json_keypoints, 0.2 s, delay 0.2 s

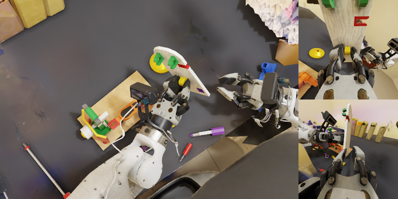R 321 -258 192, 76 64 8, 64 -77 1, 21. L 381 -179 189, 46 -89 2, -75 -38 54, 17. Camera 208 46 1001, 22 -15 -96, -56 -83 0
{"right": {"points": [229.4, -335.3, 181.9, 307.6, -242.5, 191.2, 334.1, -274.1, 191.8]}, "left": {"points": [325.3, -73.2, 186.5, 366.9, -186.5, 199.2, 395.0, -172.4, 179.2]}}

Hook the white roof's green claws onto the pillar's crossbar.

{"right": {"points": [219.8, -339.5, 180.8, 305.8, -254.0, 191.0, 329.2, -287.1, 191.0]}, "left": {"points": [328.1, -96.0, 190.9, 380.5, -204.2, 197.9, 394.4, -196.4, 185.9]}}
